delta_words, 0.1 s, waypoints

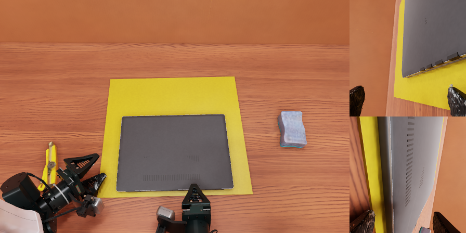R 46 716 146, -1 40 92, -3 -92 40, 51. L -211 689 210, 67 23 70, 3 94 -35, 82. Camera 753, -1 88 47, 100 1 0

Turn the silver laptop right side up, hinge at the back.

R down 11 away 6 tipright 1 close 1 L right 0 tipaway 0 open 1
